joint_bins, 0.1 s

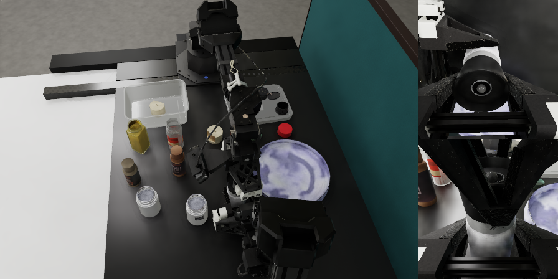R joints -12 26 64 -17 -82 0, 19 -74 46, -10 99 -12, 100 10 1, 48. L joints 3 42 -38 0 86 84, 23 -84 94, 0 -2 -100, -14 99 -2, 51. Camera -98 -466 815, 7 59 -81, 99 -12 0

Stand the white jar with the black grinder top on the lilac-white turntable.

128 128 128 129 128 128 184 128 128 128 128 128 169 53
